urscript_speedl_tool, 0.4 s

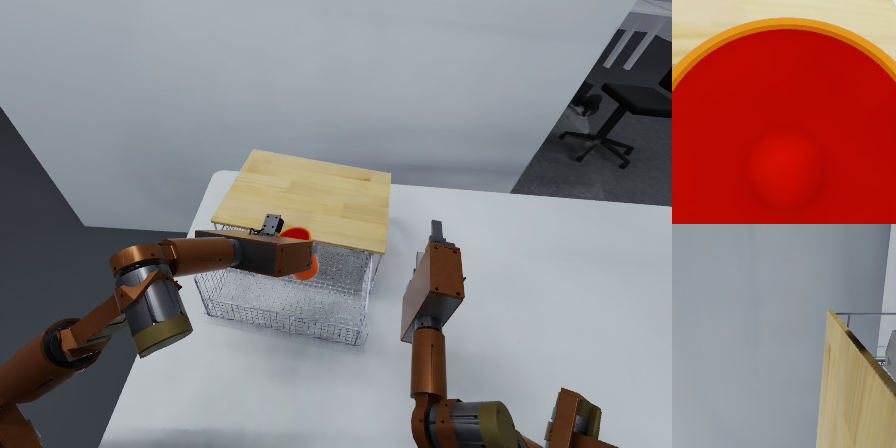R 202 413 355, 20 0 98, 0 100 0, 78. L -32 453 363, 50 62 61, 87 -33 -37, 68. Base. Head -12 48. Camera 681, 7 73 68, 100 -10 0

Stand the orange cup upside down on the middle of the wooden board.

speedl(in_tool([-0.088, -0.004, -0.014, 0.00, -0.12, 0.11]), a=5) # right
rq_move(21) # right
speedl(in_tool([0.093, 0.025, -0.069, -0.51, 0.25, -0.94]), a=5) # left
rq_move(83) # left
set_base([0.000, 0.000, 0.000])
set_head([0.00, 0.00])
